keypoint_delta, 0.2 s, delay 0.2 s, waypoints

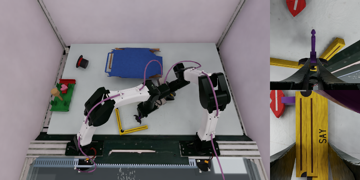R 142 920 472, -76 62 -17, -21 2 98, 55. L 15 883 331, -4 100 -3, 55 0 -84, 10. Camera 941, -2 87 49, 100 3 0

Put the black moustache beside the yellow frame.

R500500500491501539508500460 L564500486484500508503500496
